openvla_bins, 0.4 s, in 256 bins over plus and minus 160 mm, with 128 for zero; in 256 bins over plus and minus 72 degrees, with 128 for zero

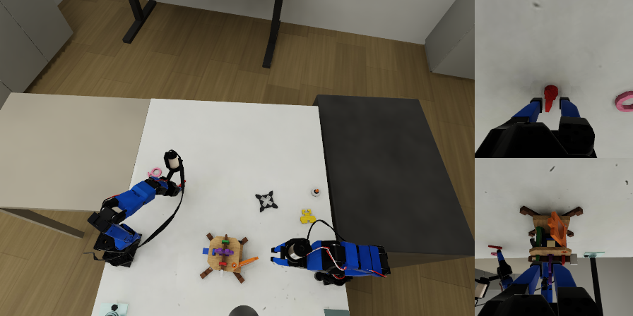R 100 257 638, -75 26 61, -8 88 -47, 15. L -213 97 846, 20 12 97, -88 -42 24, 23. Camera 824, 2 -47 -88

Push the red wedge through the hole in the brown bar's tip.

128 128 128 128 128 128 32 127 132 137 128 128 128 51
